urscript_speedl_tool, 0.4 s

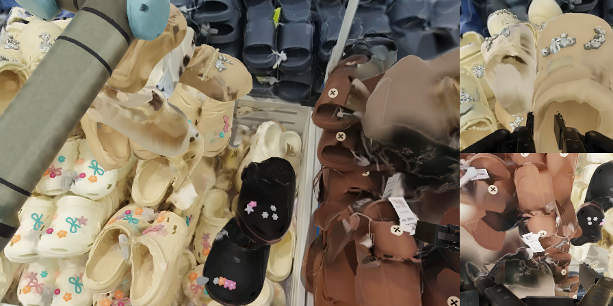R 343 599 216, 7 89 45, -98 -3 21, 88. L -241 603 673, -11 96 25, 95 17 -25, 26. Camera 1952, 0 85 52, 100 0 0

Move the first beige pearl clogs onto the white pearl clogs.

speedl(in_tool([0.000, 0.000, 0.000, 0.00, 0.00, 0.00]), a=5) # right
rq_move(0) # right
speedl(in_tool([-0.003, -0.021, 0.055, 0.00, 0.01, 0.00]), a=5) # left
rq_move(254) # left
